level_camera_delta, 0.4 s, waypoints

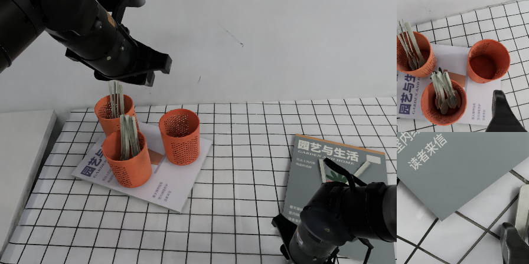R 160 567 175, 1 100 0, 53 0 -85, 13. L -104 272 370, 16 83 54, 96 -1 -27, 26. Camera 580, -3 74 67, 100 4 0

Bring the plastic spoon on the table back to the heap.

R502484503500500500487 L500502500499500500501
